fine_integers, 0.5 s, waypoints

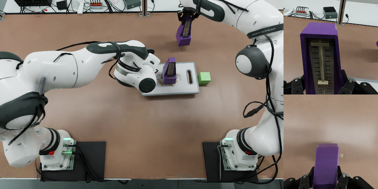R 692 -248 218, 1 -5 -100, 13 -99 5, 49. L 444 31 202, 76 7 -65, 12 -99 4, 67. Camera -85 17 1041, 35 2 -94, 0 -100 -2
69249,-24815,21803,30863,2053,36,4900,44399,3062,20248,-28315,-2025,-13156,6708

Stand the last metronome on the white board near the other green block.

69051,-24915,21924,30867,2127,38,840,39845,-1544,18034,-27449,-645,-15784,2659
